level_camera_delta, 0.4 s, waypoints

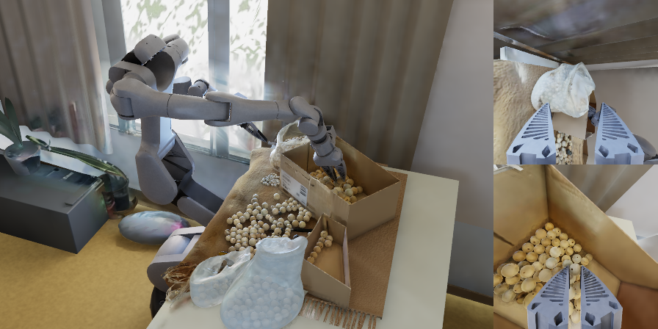R 354 1145 1582, 42 88 22, 87 -32 -38, 26. L 99 1058 1807, 88 37 -30, 34 -93 -15, 119. Camera 1232, 0 56 83, 100 0 0

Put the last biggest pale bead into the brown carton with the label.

R500500499499500500511
